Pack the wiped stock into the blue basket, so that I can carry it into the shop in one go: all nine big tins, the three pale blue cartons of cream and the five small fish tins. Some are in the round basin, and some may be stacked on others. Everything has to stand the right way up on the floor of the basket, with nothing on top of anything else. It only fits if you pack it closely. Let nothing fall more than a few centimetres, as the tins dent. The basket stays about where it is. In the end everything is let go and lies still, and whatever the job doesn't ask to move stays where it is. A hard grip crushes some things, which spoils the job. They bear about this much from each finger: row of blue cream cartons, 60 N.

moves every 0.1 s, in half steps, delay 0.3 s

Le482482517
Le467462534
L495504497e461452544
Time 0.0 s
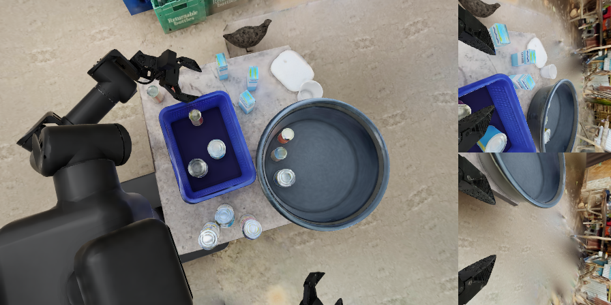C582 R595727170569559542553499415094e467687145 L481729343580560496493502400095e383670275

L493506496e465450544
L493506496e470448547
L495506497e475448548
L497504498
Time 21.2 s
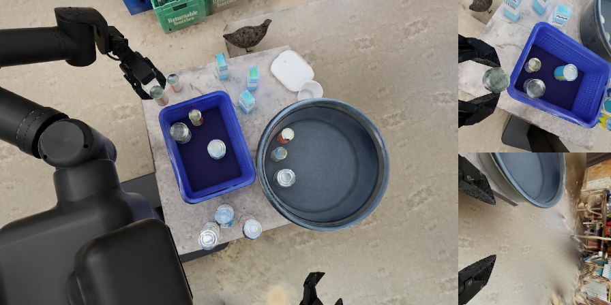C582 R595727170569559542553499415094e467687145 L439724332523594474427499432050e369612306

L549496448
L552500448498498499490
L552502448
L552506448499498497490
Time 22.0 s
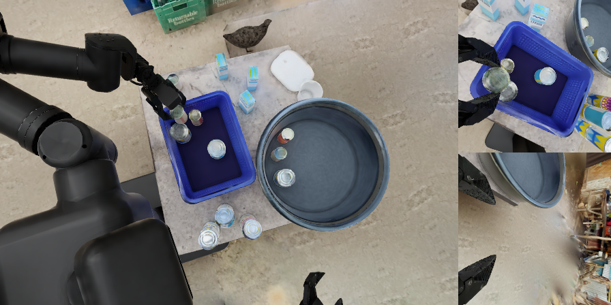C582 R595727170569559542553499415094e467687145 L457724314524594477431500427050e372615311

L533508466500498500490
L522504481
L518504483
L516508486
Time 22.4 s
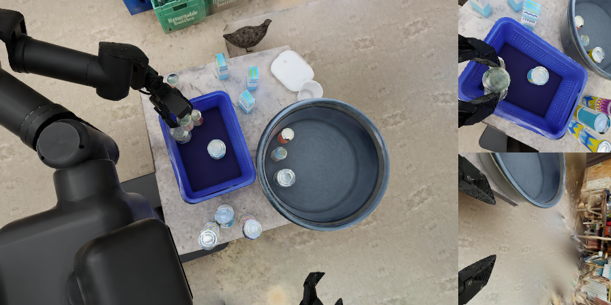C582 R595727170569559542553499415094e467687145 L462725308525594476432499427050e375619315

L515508484
L512506489
L511504490
L511504490499498497490
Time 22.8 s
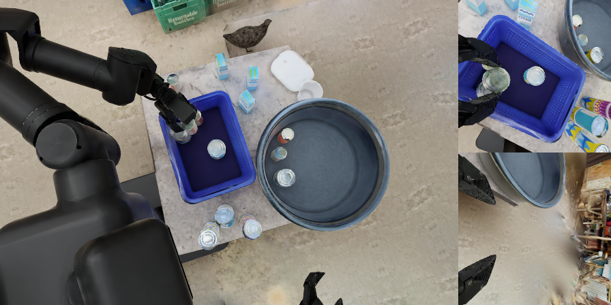C582 R595727170569559542553499415094e467687145 L466727305525594477433499426050e379622319

L511504490
L508504491
L509504494
L506502494
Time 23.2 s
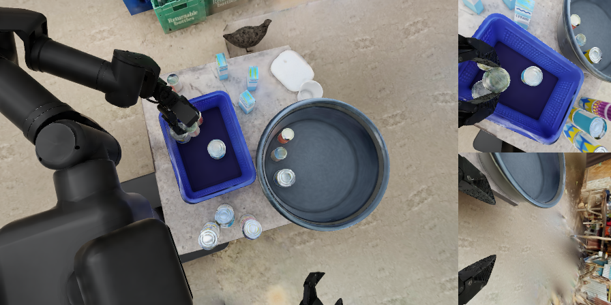C582 R595727170569559542553499415094e467687145 L468728303526594477433500426050e380623321

hold
hold
hold
hold
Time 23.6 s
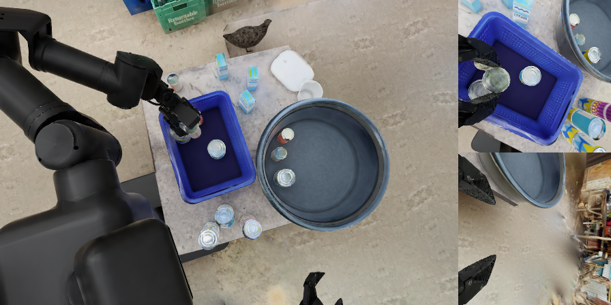C582 R595727170569559542553499415094e467687145 L469729302526594477433500425050e382624322

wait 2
L500528500
L499556502
L496570500
L496570500
L496570500
L493564500
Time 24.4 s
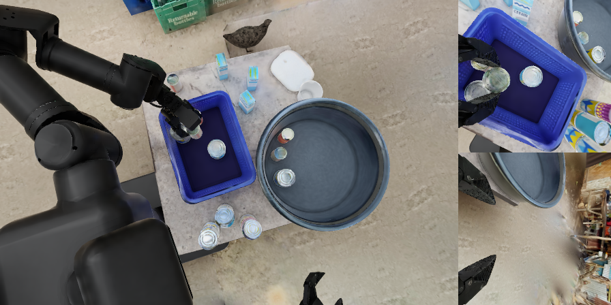C582 R595727170569559542553499415094e467687145 L469736302526594477433501425050e385626324

L493542500
L494534501
L497534501
L494532501
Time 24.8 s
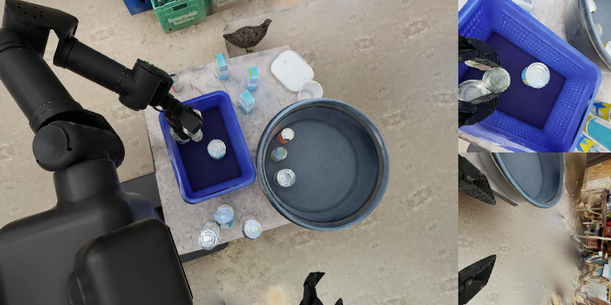C582 R595727170569559542553499415094e467687145 L468748302526594477433500425050e391629329

L497520501
L499516502
L502516501
L500516500
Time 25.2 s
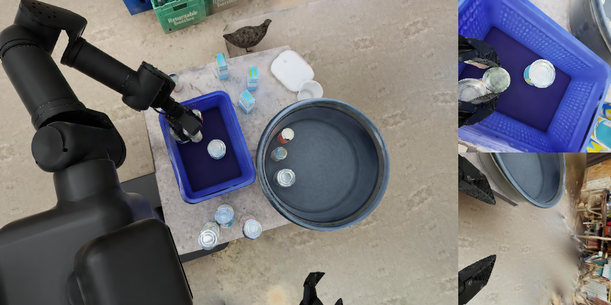C582 R595727170569559542553499415094e467687145 L467754302526594477433500425050e395630331

L502512501
L502508501
L502508501
L500510500
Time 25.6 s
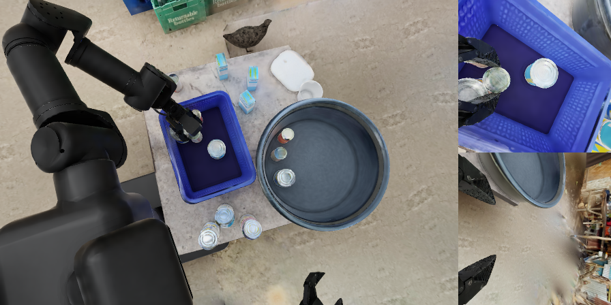C582 R595727170569559542553499415094e467687145 L467758302526594477433500425050e397631332

L500510500
L502506501500500500515
L503504499500500500515
L502502501500500500513
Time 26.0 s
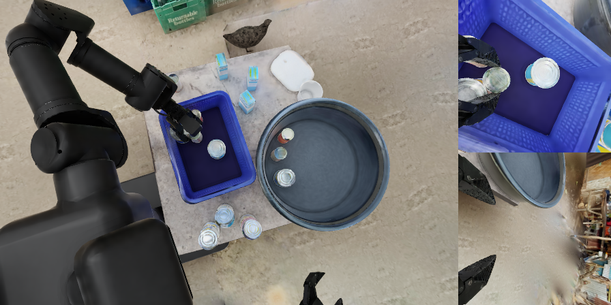C582 R595727170569559542553499415094e467687145 L467759302526594477433500426050e398632332

L499502502500500500507
hold
hold
hold
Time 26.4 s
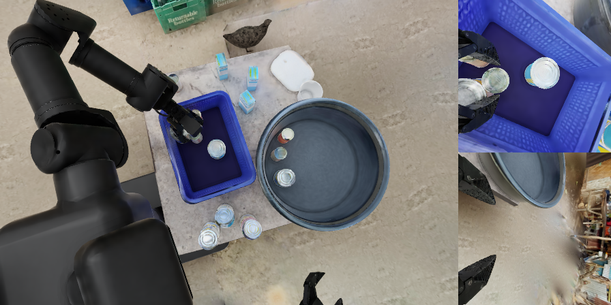C582 R595727170569559542553499415094e467687145 L468760302526594477433500426062e399633332

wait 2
L498490499
L500480500
L498460499
L496446500
L488442519
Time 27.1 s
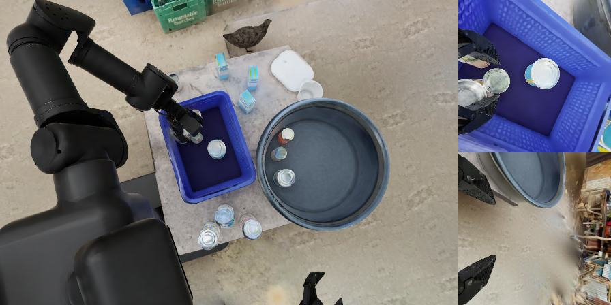C582 R595727170569559542553499415094e467687145 L468759302526594477433500426063e398632332

L482446540
L474464559502498501510
L473480566502498501510
L471494572502498501508
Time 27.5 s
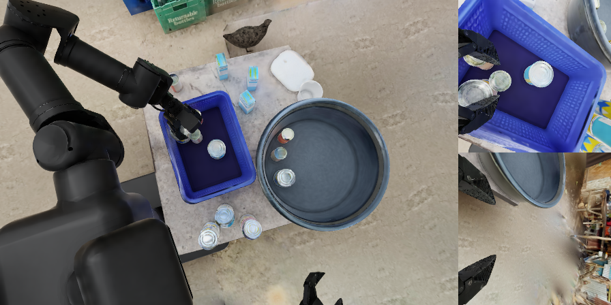C582 R595727170569559542553499415094e467687145 L467750303526594476432500426063e392628329

L470498573
L467502574
L468504572
L468506572
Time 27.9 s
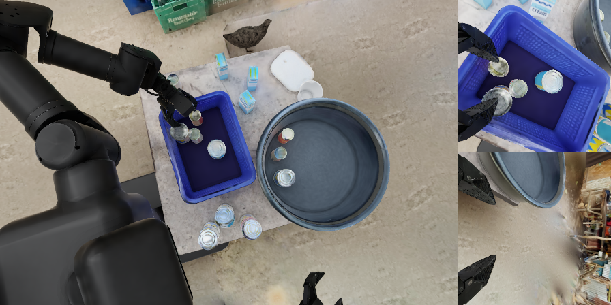C582 R595727170569559542553499415094e467687145 L463745315525594476432499426073e385624325

L470508573
L468510572
L471510572
L475512569
